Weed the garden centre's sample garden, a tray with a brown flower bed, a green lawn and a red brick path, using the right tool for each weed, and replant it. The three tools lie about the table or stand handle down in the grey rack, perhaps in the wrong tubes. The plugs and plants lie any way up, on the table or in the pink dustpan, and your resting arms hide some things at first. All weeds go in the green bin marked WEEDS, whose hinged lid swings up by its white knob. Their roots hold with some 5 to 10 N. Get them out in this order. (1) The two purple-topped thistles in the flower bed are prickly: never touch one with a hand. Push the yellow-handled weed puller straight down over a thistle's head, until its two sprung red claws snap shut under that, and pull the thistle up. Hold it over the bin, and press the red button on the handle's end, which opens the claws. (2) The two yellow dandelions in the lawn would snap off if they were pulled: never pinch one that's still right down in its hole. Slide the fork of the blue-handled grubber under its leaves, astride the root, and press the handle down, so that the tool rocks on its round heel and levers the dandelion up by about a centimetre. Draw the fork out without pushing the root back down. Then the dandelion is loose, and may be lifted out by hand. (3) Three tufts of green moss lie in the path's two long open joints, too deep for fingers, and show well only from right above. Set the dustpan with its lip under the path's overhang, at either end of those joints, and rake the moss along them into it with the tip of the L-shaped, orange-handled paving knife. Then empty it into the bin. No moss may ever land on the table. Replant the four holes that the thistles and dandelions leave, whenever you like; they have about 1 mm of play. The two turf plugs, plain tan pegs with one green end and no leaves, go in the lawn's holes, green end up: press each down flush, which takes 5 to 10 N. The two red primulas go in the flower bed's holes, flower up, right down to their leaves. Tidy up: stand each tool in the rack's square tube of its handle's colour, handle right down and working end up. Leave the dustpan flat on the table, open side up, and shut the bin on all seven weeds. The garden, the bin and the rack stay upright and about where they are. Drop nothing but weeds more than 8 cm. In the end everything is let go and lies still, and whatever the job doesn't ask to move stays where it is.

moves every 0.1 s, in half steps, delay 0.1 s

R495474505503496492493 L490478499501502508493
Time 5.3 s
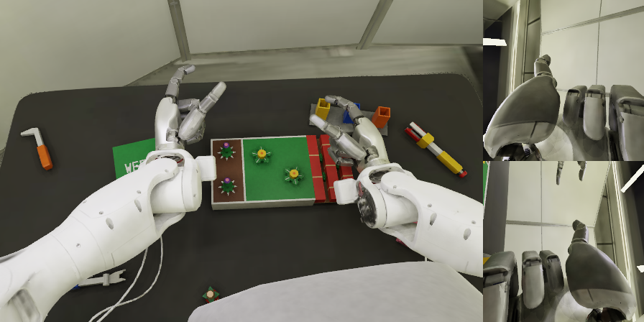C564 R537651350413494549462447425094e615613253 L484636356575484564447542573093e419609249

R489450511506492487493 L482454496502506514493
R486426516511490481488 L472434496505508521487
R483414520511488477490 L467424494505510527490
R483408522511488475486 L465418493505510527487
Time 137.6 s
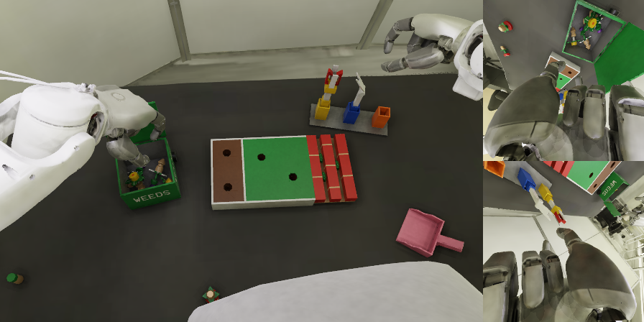C564 R571633371452586516471502404028e614580263 L456640328499600499523501597035e405571239

L500480500
L500494500
hold
hold
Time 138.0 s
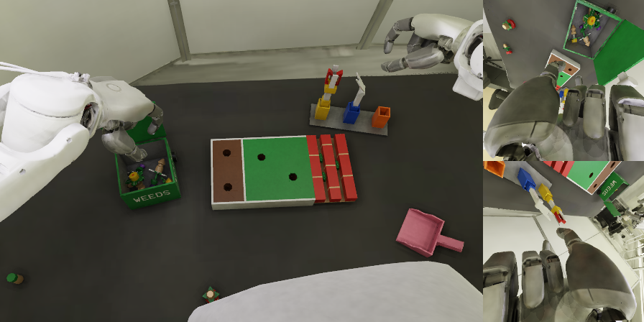C564 R571633371452586516471502404028e614580263 L456637328500600499523501597035e405570238

L498504500e500500500
L492510497e500498498
L484520496e499496496
L475530493498500498500e499494496
L465536489e497492494
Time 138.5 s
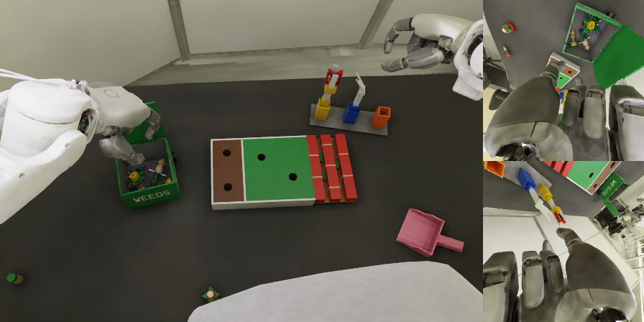C564 R571633371452586516471502404028e614580263 L452641327500600498523501597035e404569237

L457542486498498498500e497492492
L450546481e495490489
L441550474498498500500e496490487
L431552469498496500500e496490485
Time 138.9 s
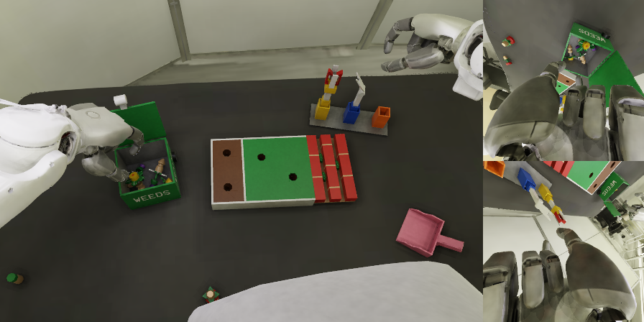C564 R571633371452586516471502404028e614580263 L441652322501600497522503597035e404567235

L424552464e494488485
L419548457500496498500e494488483
L416544451e494488481
L413542444502496500500e494490481
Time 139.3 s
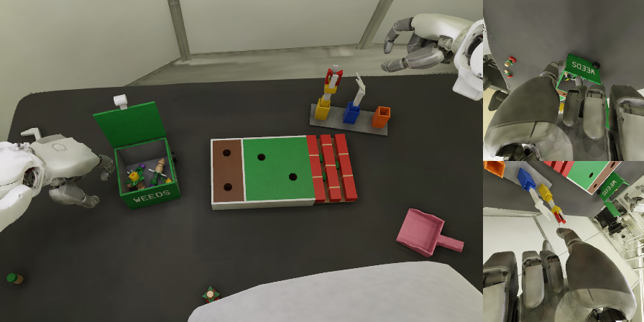C564 R571633371452586516471502404028e614580263 L424663313502600497520503598035e402565232

L413538440e494490481
L414532436502496500500e494492481
L418528433e494492481
L422522433502496502500e494492481
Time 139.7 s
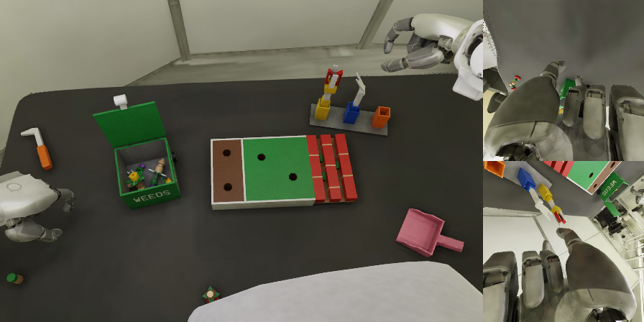C564 R571633371452586516471502404028e614580263 L403671297502600498517501599035e401563227

L430518432e496492481
L438514435e496494483
L445510442502498502500e496496485
L456506448e498494488
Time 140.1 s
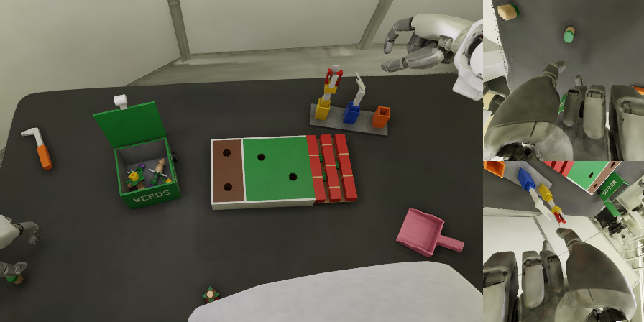C564 R571633371452586516471502404028e614580263 L391673285501600499515501599035e400562224

L465504457e497496490
L474504468e499498492
L486502482e499498496
L497500496e500498498
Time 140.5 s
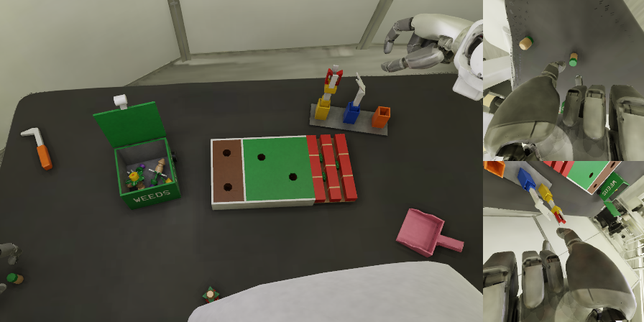C564 R571633371452586516471502404028e614580263 L386674277500600499515501599035e400562222

hold
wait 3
L500512500
L500524500
L500516498
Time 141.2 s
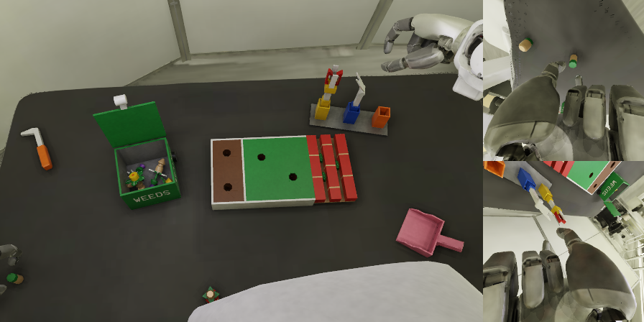C564 R571633371452586516471502404028e614580263 L386676278501600500515500599035e399563222

L500516500
L500524500
L499518496
L498516498
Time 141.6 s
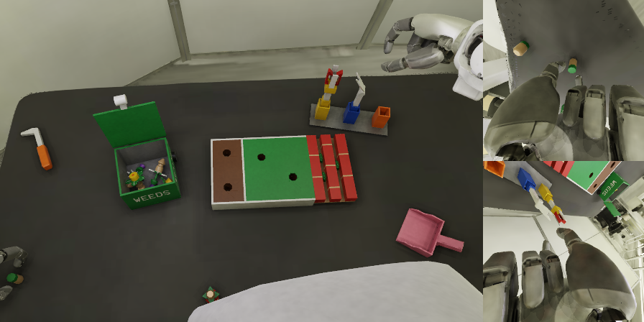C564 R571633371452586516471502404028e614580263 L386680278501600500515500599035e398567222

L500522500
L500516498500500502463
L500504498500500502463
L500500500500500500489
